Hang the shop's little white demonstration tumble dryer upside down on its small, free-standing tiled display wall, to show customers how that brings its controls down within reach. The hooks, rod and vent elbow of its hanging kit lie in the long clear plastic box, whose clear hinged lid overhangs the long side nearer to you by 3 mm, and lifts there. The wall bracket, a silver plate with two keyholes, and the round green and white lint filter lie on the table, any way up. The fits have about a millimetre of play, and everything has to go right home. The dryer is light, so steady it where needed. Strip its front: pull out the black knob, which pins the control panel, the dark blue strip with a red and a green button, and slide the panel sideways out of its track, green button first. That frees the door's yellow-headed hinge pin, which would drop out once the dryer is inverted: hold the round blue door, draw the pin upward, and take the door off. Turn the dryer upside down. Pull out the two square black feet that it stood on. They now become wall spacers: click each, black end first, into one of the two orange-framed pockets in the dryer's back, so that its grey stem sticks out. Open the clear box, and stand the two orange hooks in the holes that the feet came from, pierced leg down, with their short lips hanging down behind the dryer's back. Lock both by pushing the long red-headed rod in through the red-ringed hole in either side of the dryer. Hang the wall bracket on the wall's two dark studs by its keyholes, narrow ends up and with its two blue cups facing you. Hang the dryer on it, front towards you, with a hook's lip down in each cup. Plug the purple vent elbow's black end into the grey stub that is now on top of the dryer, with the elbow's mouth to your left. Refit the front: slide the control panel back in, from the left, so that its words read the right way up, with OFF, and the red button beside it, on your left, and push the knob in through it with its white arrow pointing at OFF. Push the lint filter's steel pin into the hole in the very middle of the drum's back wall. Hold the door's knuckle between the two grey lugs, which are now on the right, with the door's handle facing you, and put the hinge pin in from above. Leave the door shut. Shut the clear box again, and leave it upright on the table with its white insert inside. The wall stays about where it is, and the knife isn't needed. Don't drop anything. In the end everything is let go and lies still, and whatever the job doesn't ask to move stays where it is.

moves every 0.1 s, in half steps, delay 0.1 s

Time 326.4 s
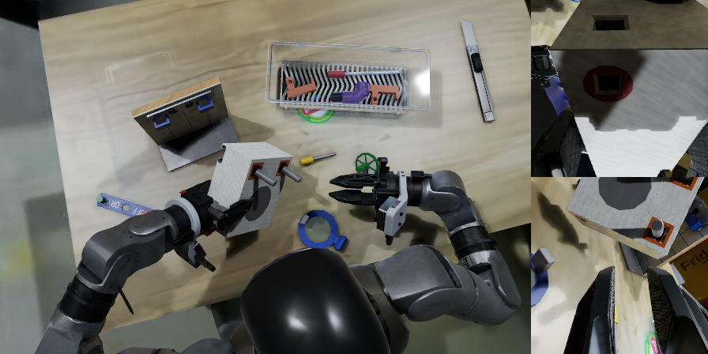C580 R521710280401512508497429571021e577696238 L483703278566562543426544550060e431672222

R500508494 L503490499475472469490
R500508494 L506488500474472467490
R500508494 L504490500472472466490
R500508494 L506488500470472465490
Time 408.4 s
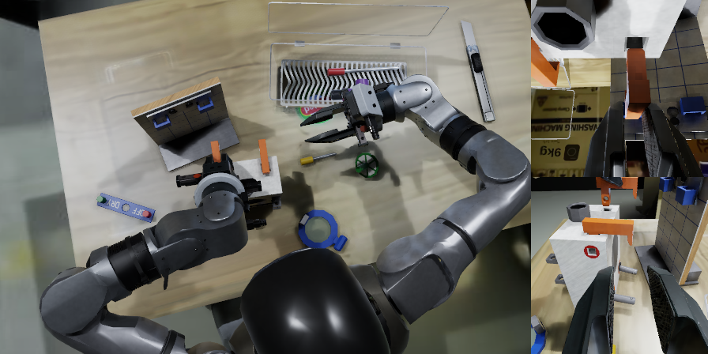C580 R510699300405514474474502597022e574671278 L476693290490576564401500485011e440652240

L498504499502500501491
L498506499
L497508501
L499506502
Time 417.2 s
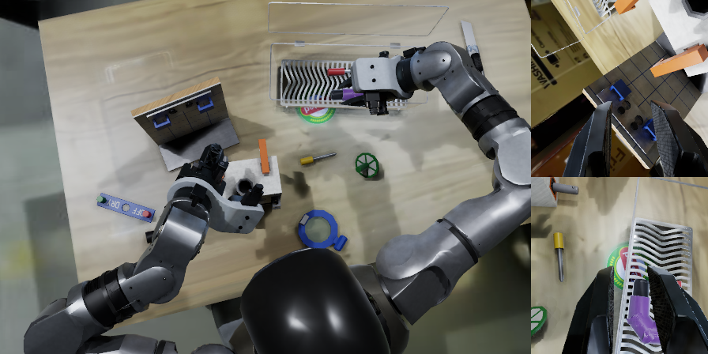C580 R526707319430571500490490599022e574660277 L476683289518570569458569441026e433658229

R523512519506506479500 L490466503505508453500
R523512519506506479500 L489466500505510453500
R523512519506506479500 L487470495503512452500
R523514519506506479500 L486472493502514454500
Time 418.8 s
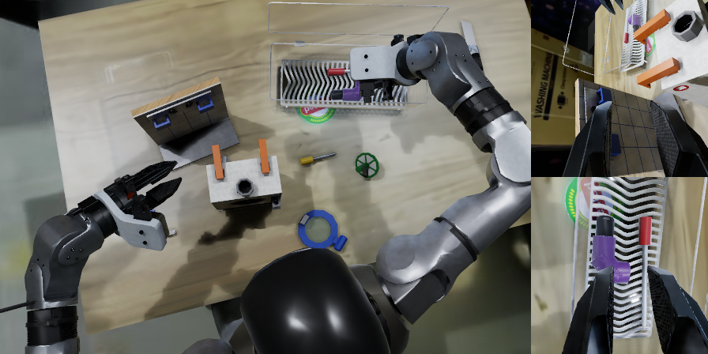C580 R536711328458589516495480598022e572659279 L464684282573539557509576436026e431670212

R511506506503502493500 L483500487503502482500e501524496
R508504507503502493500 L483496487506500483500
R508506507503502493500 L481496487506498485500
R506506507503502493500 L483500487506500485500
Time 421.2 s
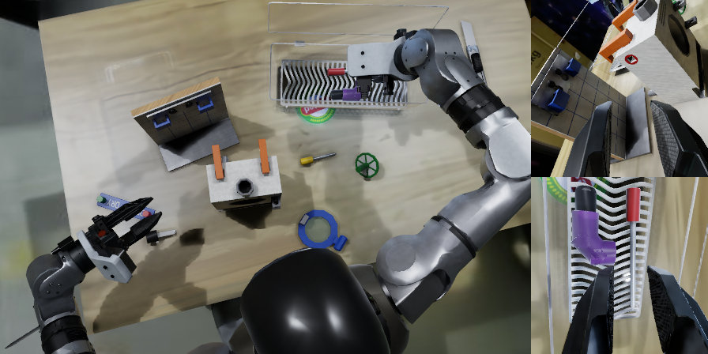C580 R540713332470593522496476597022e571659281 L453699272579518559532569435026e434684210

R503502503501500496500 L491498496505496493500
R503502503 L491498496505496493500
L493494497504498495500
L494492500
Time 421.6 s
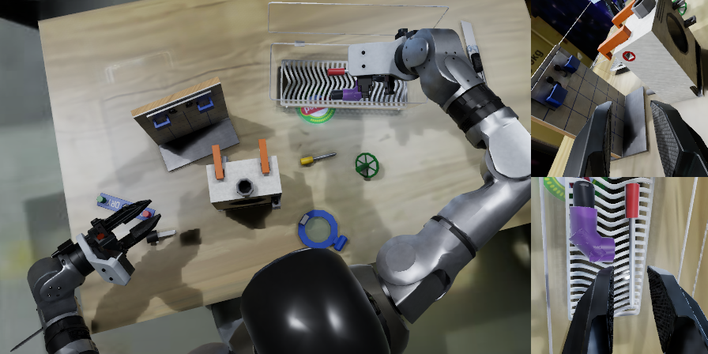C580 R541713332472593522497476597022e571659281 L453701271579516559534569436026e435685210

L496490500
L495490502
L495488502
L495488502
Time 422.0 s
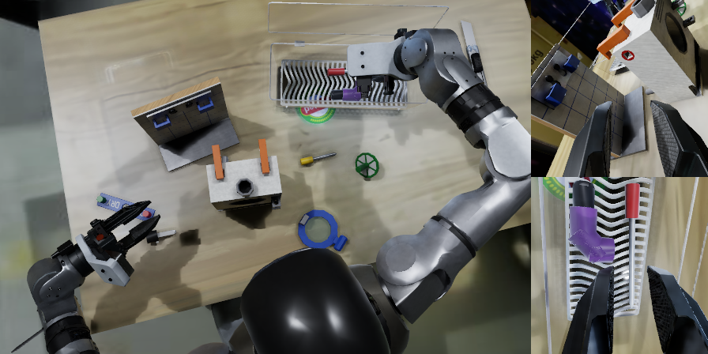C580 R540713332472593522496476597022e571660281 L452701271579516559535568436026e435686210

L495488502
L497488503
L497488503
L497488503
L497488503
L497488503
L497488503
L497488503
R494524511 L497488503
R487542519500498500500 L497490501
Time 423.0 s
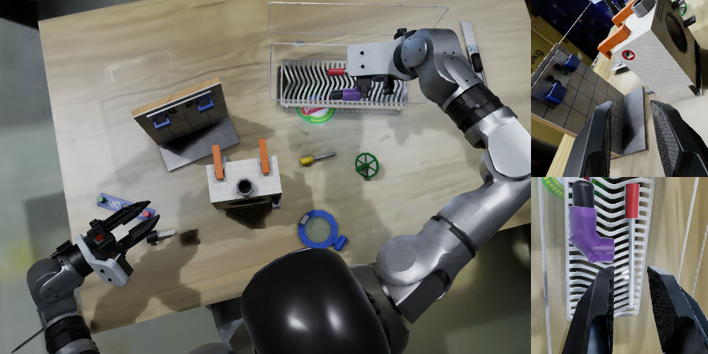C580 R540714332472593522496475597022e570660281 L452701271579516559535568436026e435686210

R488544521 L497490501
R498538516 L497492501
R500534513 L497492501
R501532509 L497492501
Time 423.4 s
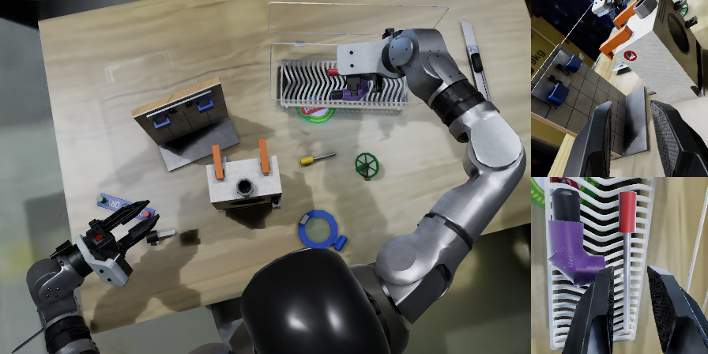C580 R537721335471593522495475597022e567664284 L452700271579515560535568436026e435686210

R500520504 L497494501
R501516503 L497494501
R499516502 L498494499
R499518502 L498496499
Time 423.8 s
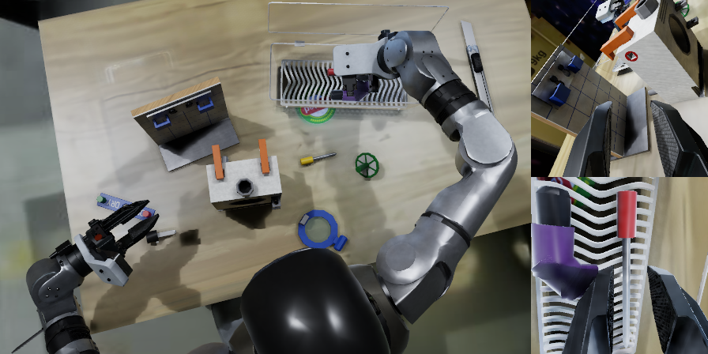C580 R536724337472593523495475597022e566667285 L452700271579514560536569437026e435686210

R501516503 L498496499
R502516501 L498494499
R502516501 L498496499
R500516500 L498496499
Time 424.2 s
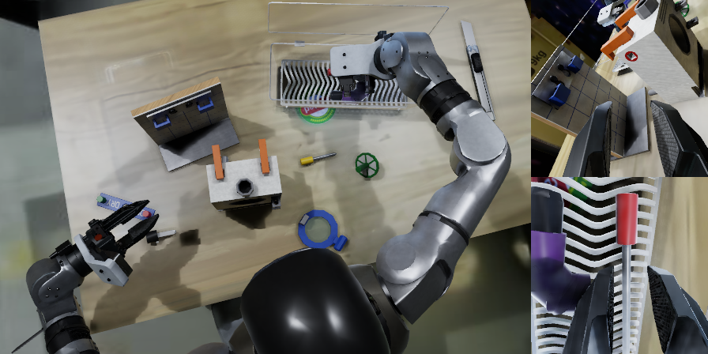C580 R536726337471593523495475597022e564668286 L452700271579514560536569437026e435686210

R500514500 L498496499
R501512496 L498496499
R502512494 L498496499
R503512493 L498496499
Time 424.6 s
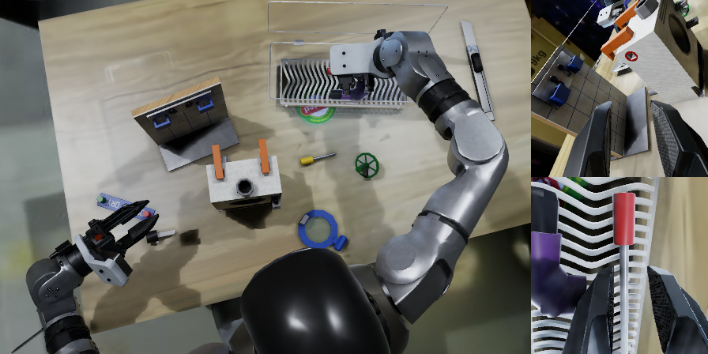C580 R535726338471593524495474596022e564669286 L452700271579514560536569437026e435686210

R503512493 L498496499
R503512493 L500496500
R503512493
R505512493
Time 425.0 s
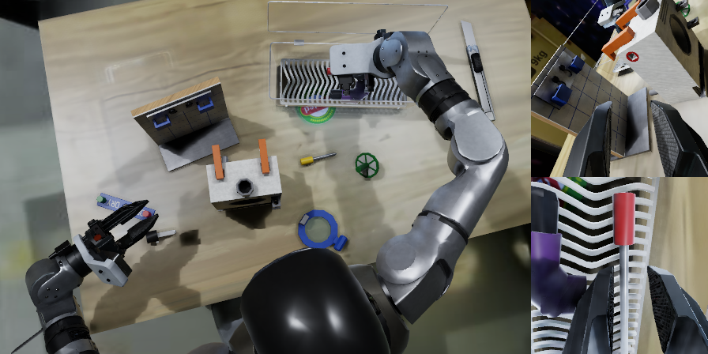C580 R535726338471593524495474596022e564669286 L452700271579514560536569437026e435685210

R503512493
R503512493
R503512493
R505512493
R505512493
R504516491494498498500
R506520489495498496500
R507524486493498495500
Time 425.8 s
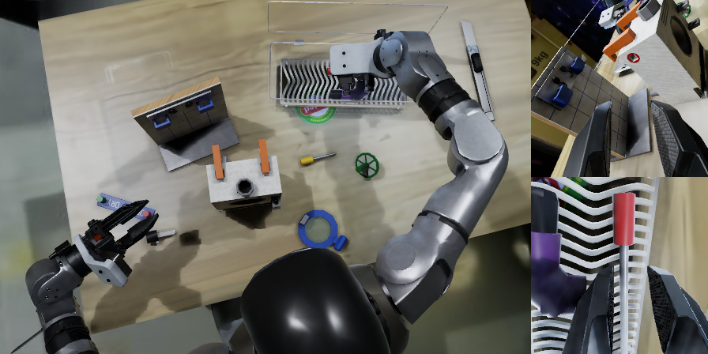C580 R535727338471593524495474596022e564669286 L452699271579514560536569437026e435685210

R507524486493498495500
R507524486493498495500
R507524488493500495500
R507522486493500495500
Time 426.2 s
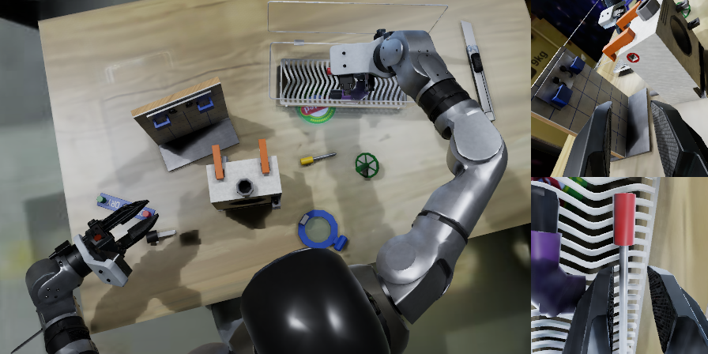C580 R535727338470593523494474596022e564669287 L452700271579514560536569437026e435685210

R507522486493500495500
R507522486493500495500
R507522486493500495500
R507522486493500495500
R507522486493500495500
R507522486493500495500
R507522486493500495500
R507522486493500495500
R507522486493500495500
R507522486493500495500
R507522486493500495479
R507522486493500495479
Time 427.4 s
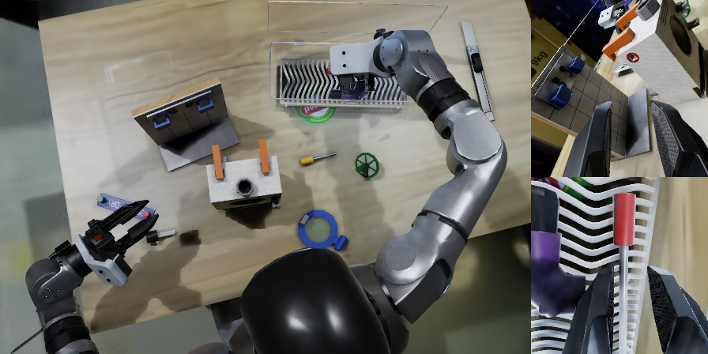C580 R535727338471593523494474596016e564669287 L452700271579514560536569437026e435685210

R506520489495500496490
R506518489
R506518489
R506518489
R506518489
R506518489
R506518489
R506518489
R506518489
R506518489
R506518489
R506518489
R506518489
R506518489
R506518489
R506518489
R506518489
R506508489
R505496491
R503488493
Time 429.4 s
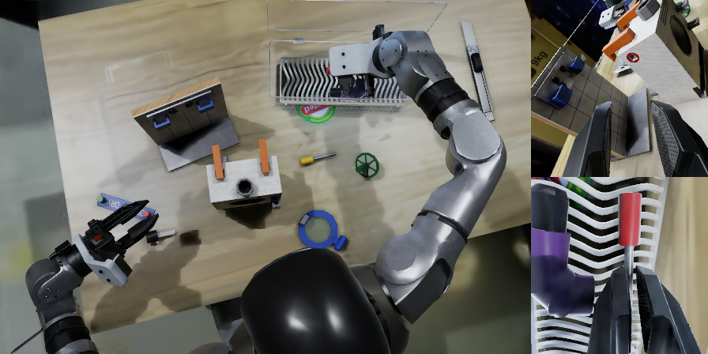C580 R535727338471593523493475596005e563669287 L452700271579514560536569437026e435685210

R504478495
R502470501
R498462506
R498472506
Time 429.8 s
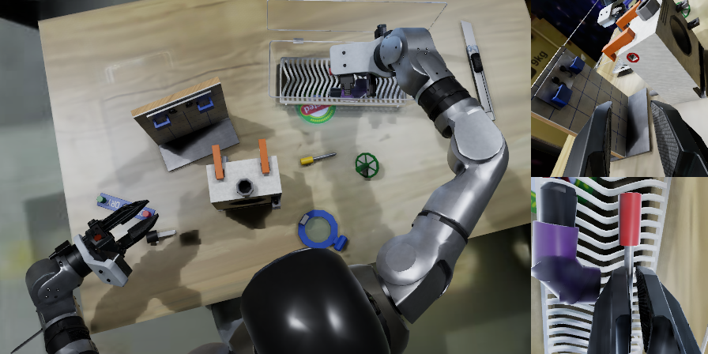C580 R536725337473594520494478597005e564668287 L452700271579514560536569437026e435685210

R499482504
R499490504
R499490504
R499488504
R499488504
R499488504
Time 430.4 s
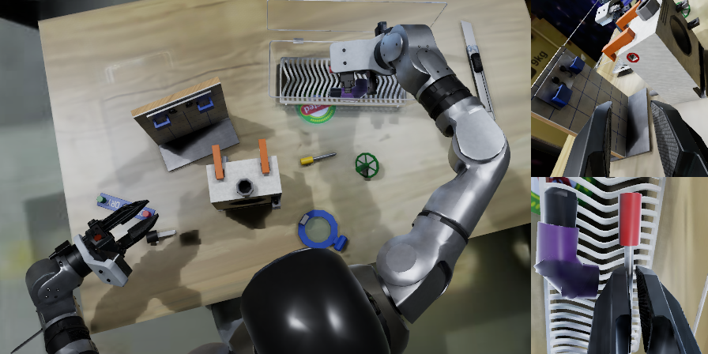C580 R536723337474595519494478597005e564667287 L452700271579514560536569437026e435685210

R499490504
R499490504
R498490506
R498490506
R499490504
R499490504
R497478501 L500498500504496506500
R500466500 L503496499508494512500
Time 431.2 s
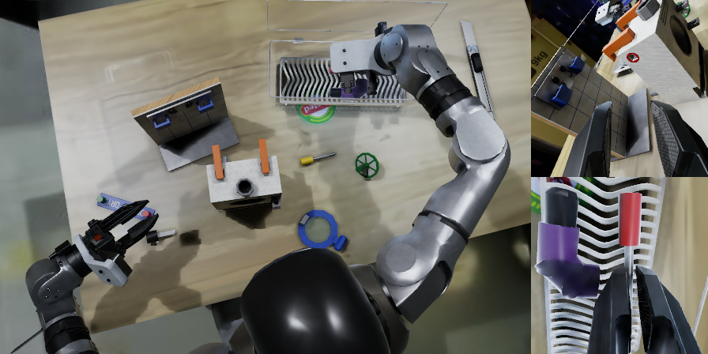C580 R536723337474595519494478597005e564666287 L452700271578514561536569437026e435685210

R498456499 L506496496513494518500
R493456495 L508494496515494518500
R494466498 L505494498510496512500
R495466496 L505492498510496514500
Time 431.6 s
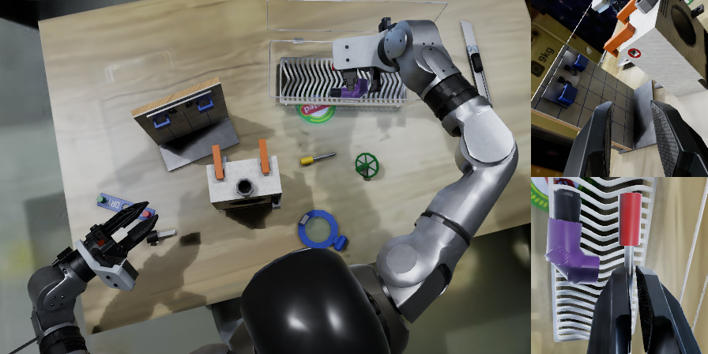C580 R537718336475595520493478597005e565664286 L452699271574517565533575443026e434683206

R493464495 L505492498511496515500
R493456495 L505492498513494518500
R491456495 L506492500515494516500
R493466497 L504492500510496512500
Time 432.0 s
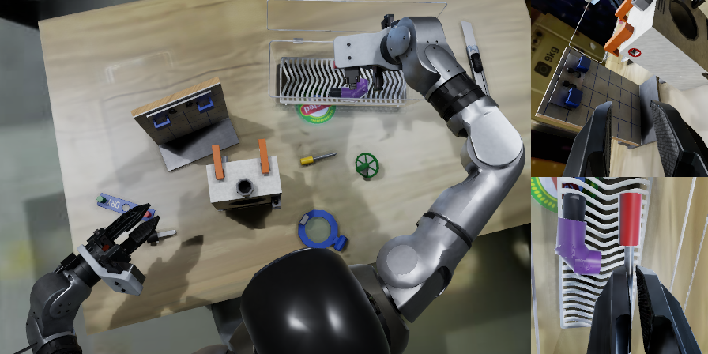C580 R537713335475595520493478597005e566662285 L453698270570519569528581449026e435681203

R486472493498500506496 L502492501510498512500
R479474488495500509496 L502492501508496512500
R472470483493500508496 L503494499510496512500
R472470483493500508496 L503494499510496512500
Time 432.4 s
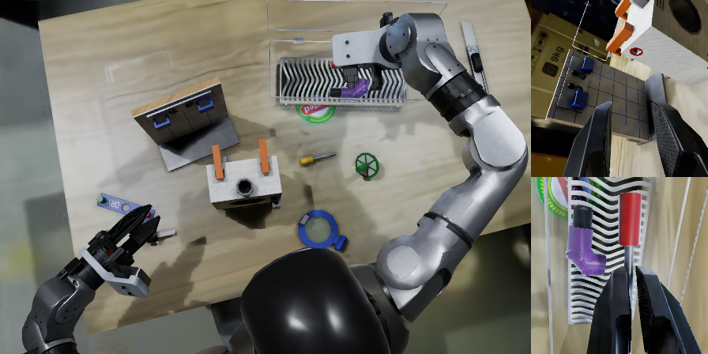C580 R535710334474595518494480598005e566660285 L453698270567521571523586454026e435680201

R472470483493500508496 L502492501512496513500
R470472482492500510496 L503492499510496512500
R477476487495500509496 L502492501507498509500
R475478486493498508496 L502492501507498509500e505508491
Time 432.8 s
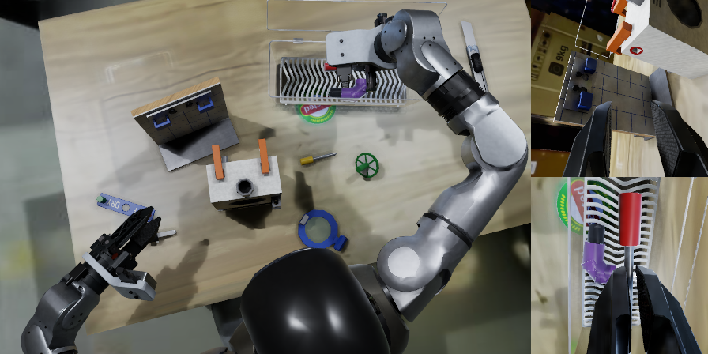C580 R531706331471595514495484599005e566659285 L454697269564521574518589459026e436679198

R471478485493498508496 L502494501507498509500e505510491
R466476483492498510496 L503496499509498510500
R467476481492500510496 L502494501508498512500
R467474481490498509496 L503494499509498510500
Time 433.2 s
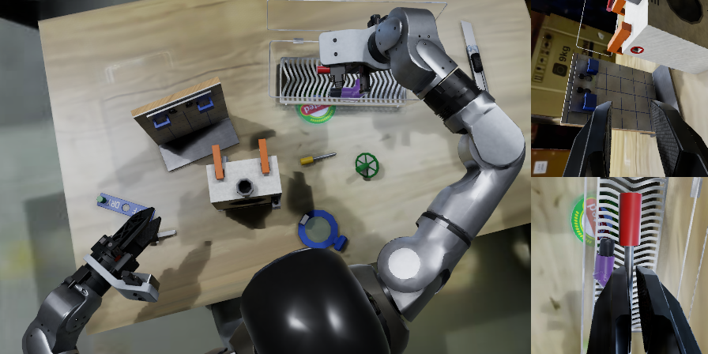C580 R527704329469595509495489599005e564658286 L454697269562522575513592462026e437680196

R467474481490498509496 L503492499509498510500
R467476481490498509496 L503492499512498509500
R475480486495500507496 L502494501509498505500
R473480486495500509496 L502496501509498505500
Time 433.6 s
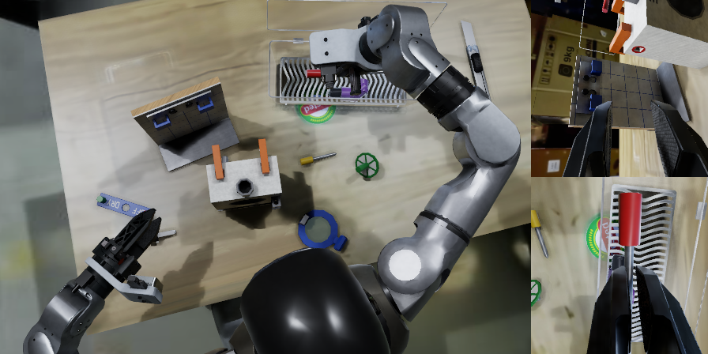C580 R523701326466594504496494600005e563658287 L455696268560522577508594467026e437681195

R471478485493498508496 L503496499508498507500
R467476481492498510496 L503496499507498509500
R465476480492498510496 L503494499509498510500
R468476482492500510496 L503494499509498510500
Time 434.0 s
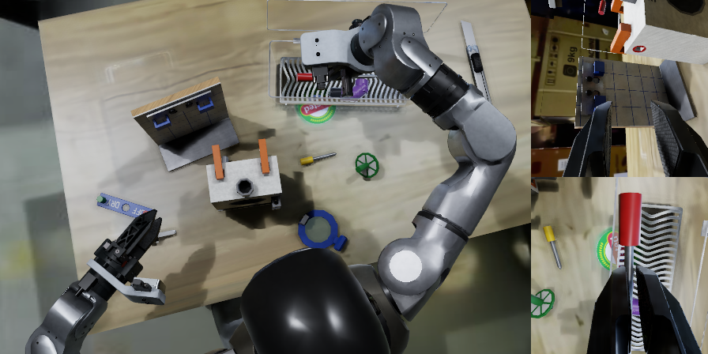C580 R519699323463593500496498600005e561657288 L455696268559522578503596471026e438682193

R465474480490498509496 L505494498510500508500
R467474481490498509496 L505494498510500508500
R472480483493498508496 L503496499508500507500
R475480486494500511496 L503498497506500507500
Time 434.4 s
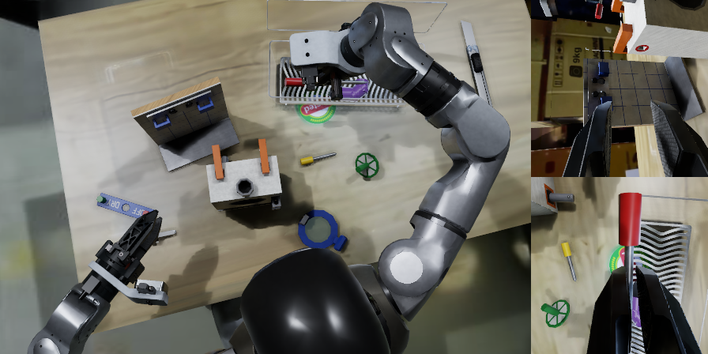C580 R514697320461592495496503600005e559657289 L456695268557521579498597476026e439683192

R472476483494500511496 L503496497508500507500
R467474481491498512496 L505496498508500507500
R465474480492498510496 L505496498510500508500
R467474481492498510496 L506496496510500508500
